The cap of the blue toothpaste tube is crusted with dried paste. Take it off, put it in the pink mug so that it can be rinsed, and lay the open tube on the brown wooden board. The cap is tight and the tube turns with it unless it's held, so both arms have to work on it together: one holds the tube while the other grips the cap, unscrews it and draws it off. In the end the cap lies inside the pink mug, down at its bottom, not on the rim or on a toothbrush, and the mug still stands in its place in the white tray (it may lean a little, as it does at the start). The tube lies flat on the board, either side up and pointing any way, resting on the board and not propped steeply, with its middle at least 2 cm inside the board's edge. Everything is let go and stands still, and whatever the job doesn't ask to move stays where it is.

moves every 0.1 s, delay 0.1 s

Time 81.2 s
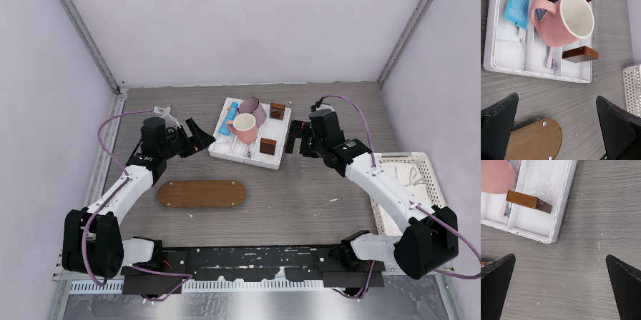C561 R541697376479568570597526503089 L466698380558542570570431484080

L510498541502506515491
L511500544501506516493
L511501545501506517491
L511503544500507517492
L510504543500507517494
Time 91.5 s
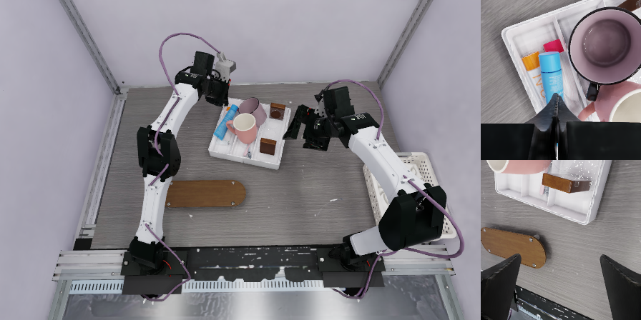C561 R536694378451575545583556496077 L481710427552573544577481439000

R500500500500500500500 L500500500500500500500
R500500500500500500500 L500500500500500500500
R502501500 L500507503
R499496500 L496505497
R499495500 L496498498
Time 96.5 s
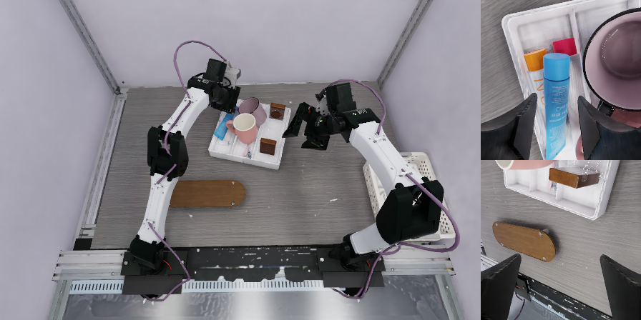C561 R536693379447574541579561493077 L483723429536581547588488453042

R500498501 L498506501499498501500
R500498501 L498504502
R499498501 L499504502
R499498501 L499507502499498501500
R500498501 L499510501
R500498501 L499512502498498501500
R500498501 L499510501
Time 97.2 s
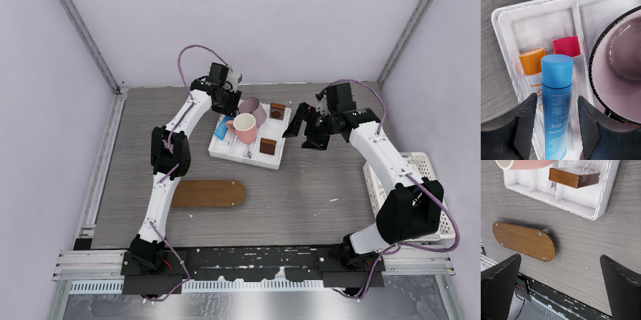C561 R536693379447574541579561493077 L483728429535583544588488454042

R500498501 L499505501
R499498501 L499502501
R499498501 L499502501
L499502501
L499502501
L499502501
L499502501
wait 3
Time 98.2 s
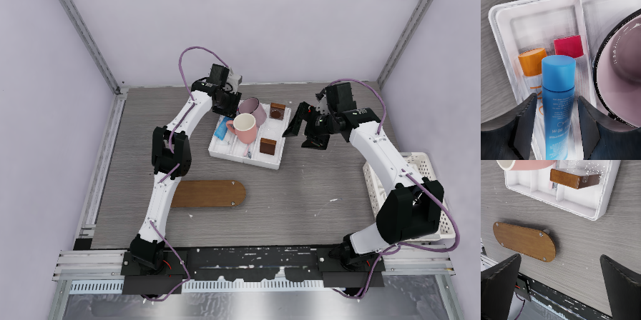C561 R536693379447574541579561493077 L483730429534583544588488455042

L500501501500499501460
L500501500500500500460
L501501499499501500470
L503501498499501499472
L503501498499501499472
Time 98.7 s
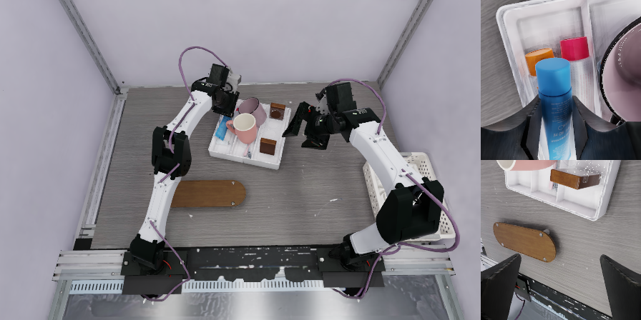C561 R536693379447574542579561493077 L482730430532583545589490456030

L503501498499501499472
L503501498
L503501498
L503501498
L503501498
L503501498
L503501498
L503501498
L503501498
L503501498
L503501498
L503501498
L502501498
L502501498
L502501498
L502501498
L502501498
L502501498
L502500498
L502500498
L499493500501502498490
L497486501503503497490
L494478503505505496490
L490470504507507495490
L487458504509511495490
L484447504511515495490
R499498500498499502500 L485434497512518495490
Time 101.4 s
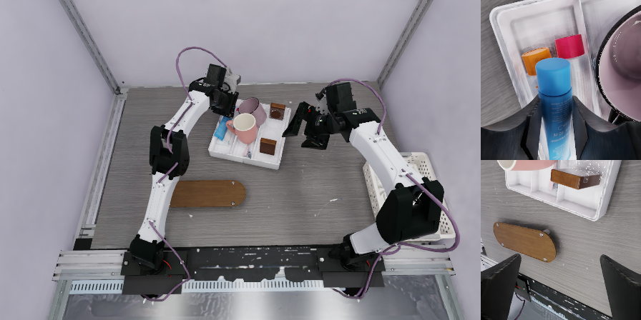C561 R536693379447574542579561493077 L483729429539582543585485450030

R497496500497499504500 L481423491513519496490
R497497499497499504500 L479427495513513498490
R499501498495499504500 L481432496513510498490
R498503497491499506495 L484435491513511499490
R496501498487498510495 L485436483513514499490
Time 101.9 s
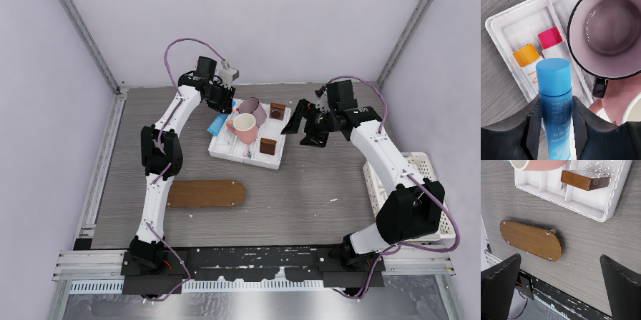C561 R534690379443571542577564496077 L482718426552577538574482435030

R495501498486498510500 L483438481512513500490
R493502498483497513500 L485436475519513502490
R492502495480497515500 L487437471525512504490
R493502494482497513500 L488447477523509504490
R493499495481497515492 L495446485531508505490
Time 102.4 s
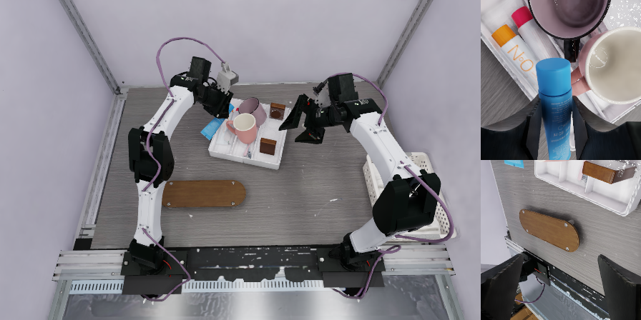C561 R531686380433566533568573493073 L479710413557576531563485424030

R491498493480496517492 L502450490536507507490
R489494495478495520491 L503461478538506510490
R488494495476495521500 L503458478540505512490
R488492494475494522493 L501451485544504511490
R488491493475494523495 L498448490546503510490
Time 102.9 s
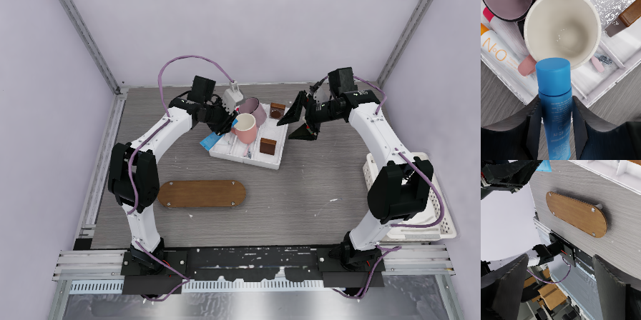C561 R527683381420556519554583485062 L483707396556572539551507414030

R488489493475494523493 L496450490545501510490
R488488494475495523500 L496453488544501510490
R479494495478495520500 L496453487544500510490
R472500496480496517500 L495454488543500509490
R475504498485498512500 L492455498536497506490
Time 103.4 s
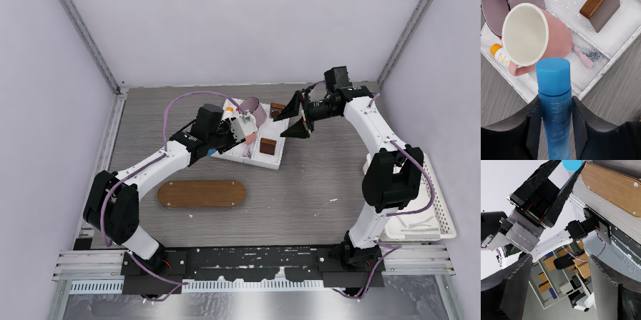C561 R521679380408539505536589471055 L487704382555562555537541417030

R474512497488498508500 L491454503533496504490
R478517498489499505500 L490455506531494503490
R480519500491500503500 L489460501529495503490
R483518500491500502500 L490462499526495502490
R486519500492500501500 L489461504523494500490
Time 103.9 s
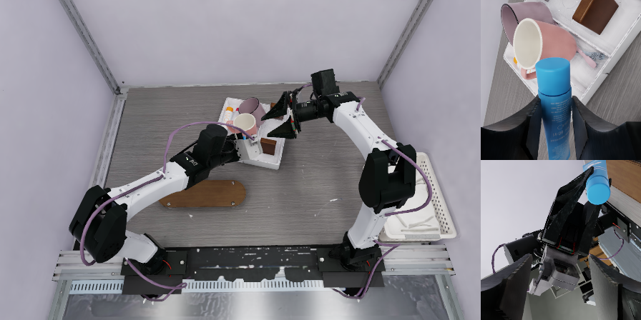C561 R511679380405531501529590467055 L489702375555553565528561426030

R489520501492500500500 L488461508521493499490
R491522501492501499500 L487463509519493499490
R491524500492501499500 L487466507518493499490
R491526501492501498500 L487467506517493499490
R492527501492501498500 L488467506517493498490
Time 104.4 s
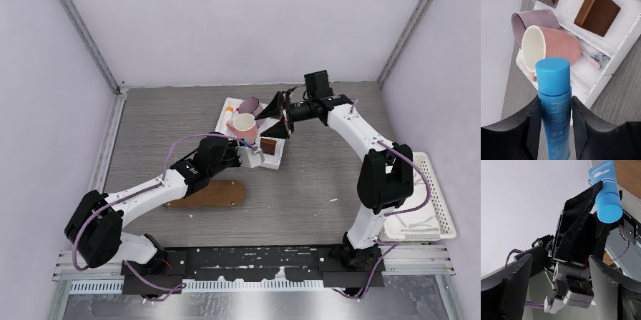C561 R507678379404529500527591467055 L489701373555548568525569432030

R495525502493501497500 L487467508516493497490
R498526502492501497500 L486467510515493497490
R500526502492502497500 L486467511514493497490
R500526502492502497500 L486467511513493497490
R500526502492502496500 L486468510513492496490
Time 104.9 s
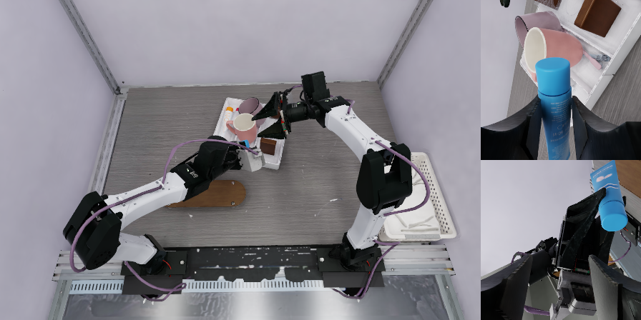C561 R505678379404528500526591468055 L490700372555546569523571434030

R500525501492501496500 L486468510512492496490
R500524501492501496500 L486468510512492496490
R500524500492501497500 L487469510512493496490
R501524501492501497500 L487469510512493496490
R501524501492501497500 L487469510512493496490
R501524501492501497500 L487469510512493496490
R501524500492501497500 L486469510512493496490
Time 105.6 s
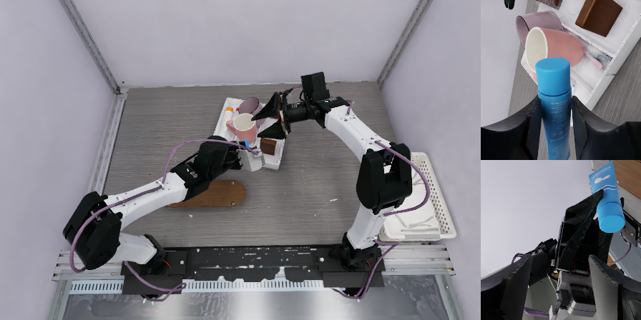C561 R505679380404528500526591467055 L489700372555546570523572435030

R501524500492501497500 L487471510511493496490
R501524500492501497500 L490478508509494497490
R501524501492501497500 L493488507506495499490
R501524501492501497500 L494493506504496500490
R501522501493501497500 L493494506504496500490
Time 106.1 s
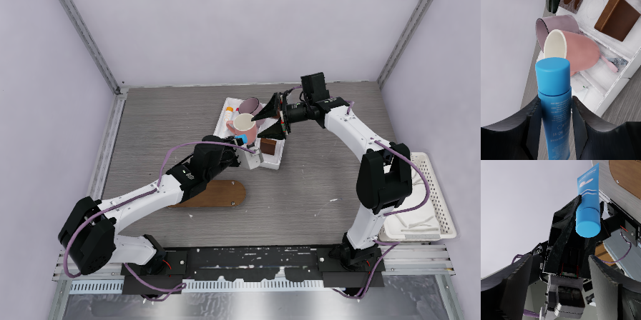C561 R505680380404528500527590466055 L488694373555539574527576441030

R501518500494501497500 L493494506503496500490
R501517500495501497500 L494494506503496500490
R501516500495501497500 L494494505503496500490
R501516500494501497500 L494494505503496500490
R501516499494500498500 L494494506503496500490
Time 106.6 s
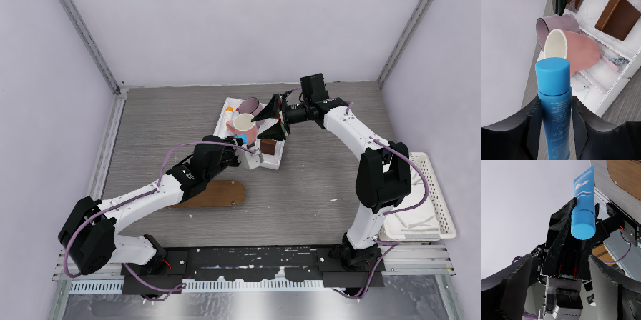C561 R505681380404529500527590465055 L488694373554539574527576441030

R501516499494500498500 L493494506503496499490
R501516499494500498500 L494494506503496499490
R501516499494500498500 L494494505503496499490
R498519498494500496504 L495494505503496500490
R496521496494499494500 L494494505503496500490
R493520495495498494508 L494494506503496500490
R491516494497498494505 L494494506503496499490
R489511497499498495500 L494494506503496499490
R489506499501499497500 L494494506503497499490
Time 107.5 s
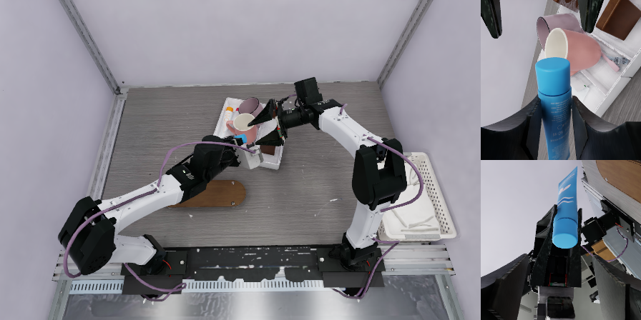C561 R503687378406533497532586460062 L488694373554539575527576441030

R492502502 L494494505503497499490
R493499504 L495494505503497499490
R492497505 L495494504503497500490
R491497506 L495494505503497500490
R489497506 L495494505503496500490
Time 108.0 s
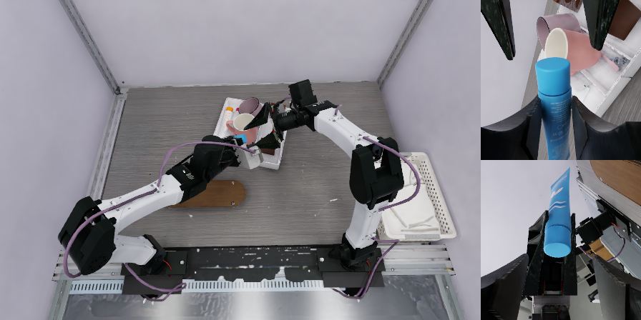C561 R500690377407536495534585460062 L488694373554539575527576441030

R489497507 L494494505503496499490
R490496507 L495494505503496499490
R493495507 L494494506503496499490
R495493507503501500500 L494494505503497499490
R497493507503501500500 L494494506503497499490
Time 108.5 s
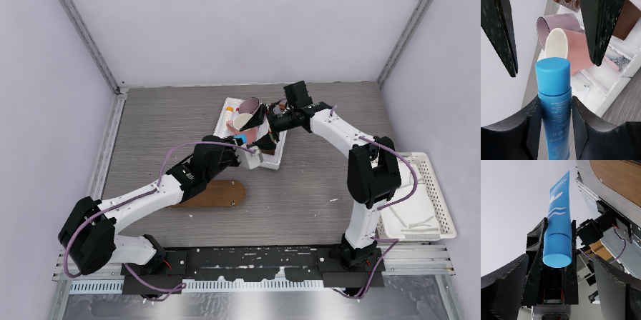C561 R497691377407536494535584459062 L488694373554539575527576441030

R497493507 L495494505503497499490
R498494506 L495494505503497499490
R498495505 L495494504503497499490
R498495505 L495494505503496500490
R498495505 L495494505503497499490
R498495505 L495494505503496499490
R498495505 L494494506503496499490
R498494505 L495494505503497499490
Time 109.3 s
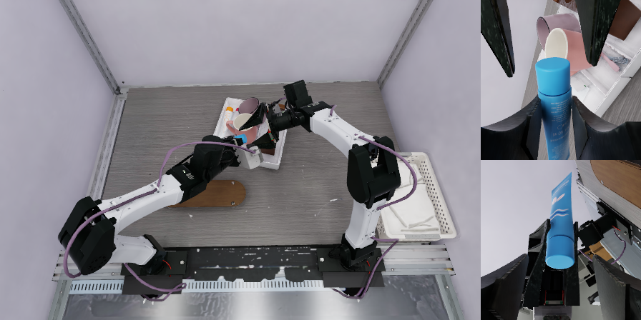C561 R497690378407536495535585460062 L488694373554539575527576441030

R498495504 L494494505503496499490
R499497502 L495494505503497499490
L495494505503497499490
L494494505503496499490
L494494505503496500490
L495494505503496500490
L494494505503496499490
L494494506503496499490
L494494505503497499490
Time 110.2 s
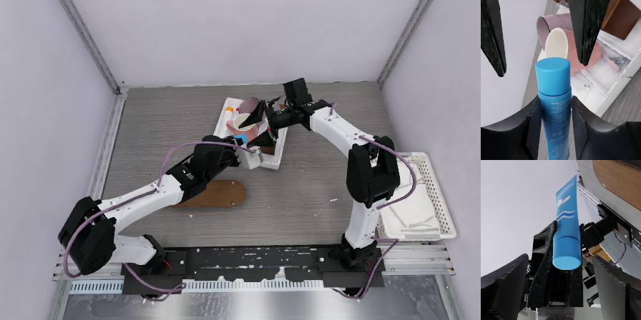C561 R496689379407536496535586462062 L488694373554539575527576441029

L494494505503497499490
L495494505503497499490
L495494505503496499490
L495493505503497499490
L494494505503496499490
R498500499500500500492 L494494505503496499490
R497500498500500500492 L495493505503497499490
R496500498500500500485 L494494505503496499490
R495499498500500501490 L494494505503497499490
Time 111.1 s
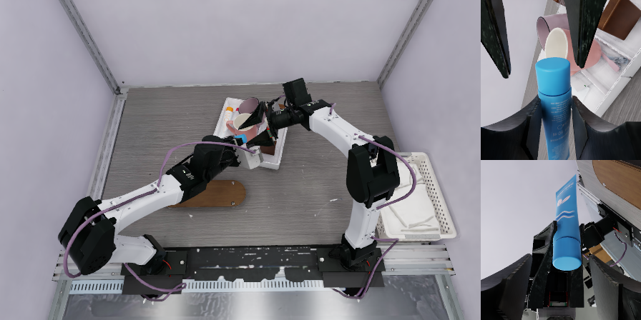C561 R496689378407536496535585461054 L488694373554539575527576441029

R497499499501500501493 L495494505503497499490
L494494505503496499490
L495494505503497499490
L495493505503497499490
L494494505503496499490
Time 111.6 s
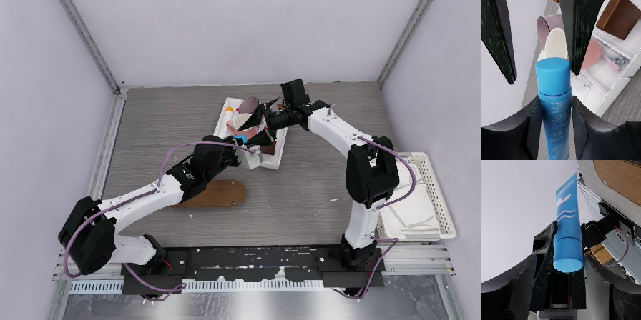C561 R495689378407536495535585460046 L488694373554539575527576441029

L495494505503497499490
L495494504503497499490
L495494505503497500490
L496495504503497500490
R501502499 L495495504503497500490
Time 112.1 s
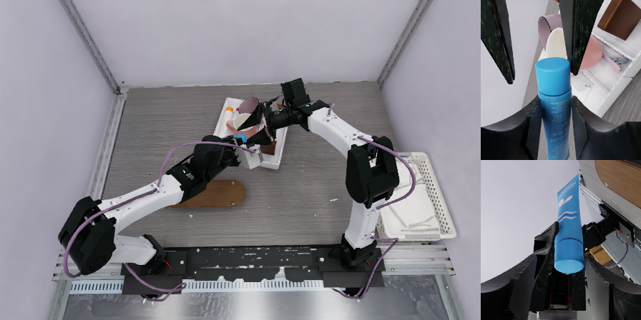C561 R494688378407535496534586462046 L488694374554538575528576442029

R501502498 L495495505503497500490
R501501498 L494495505503497500490
R501500498 L494495505503497500490
L495495505503497499490
R501500498 L495495504502497499490
R501500498 L495495504502497499490
R501500498 L495495504502497499490
R501499498 L495495504503497500490
R501499498 L495495504503497500490
L496495504502497500490
L496495504502497499490
L496495504502497499490
L496495504502497499490
R501499499 L496495504502497499490
L496495504502498500490
L496495503502498499490
